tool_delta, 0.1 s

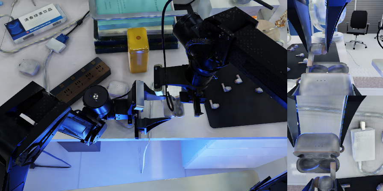R 121 556 268, -11 99 -4, 0 4 100, 24. L 76 601 254, 100 -4 2, 2 -1 -100, 59. Camera 688, 2 90 44, 100 -3 0

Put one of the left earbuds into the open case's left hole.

R503500508500502501493 L500500500500500500460
